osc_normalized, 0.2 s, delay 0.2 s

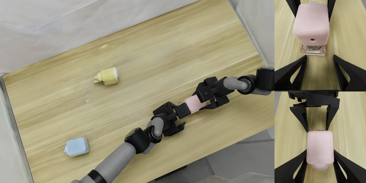R 274 -144 59, -3 63 -78, 100 3 -2, 53. L 260 -65 16, 3 -74 -67, -100 -4 0, 64. Camera 197 131 945, 22 -9 -97, -39 -92 0

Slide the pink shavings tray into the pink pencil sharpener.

[0.001, -0.001, -0.002, 0.000, 0.000, 0.000, -0.06, -0.004, -0.033, 0.006, -0.010, -0.002, -0.003, -0.45]
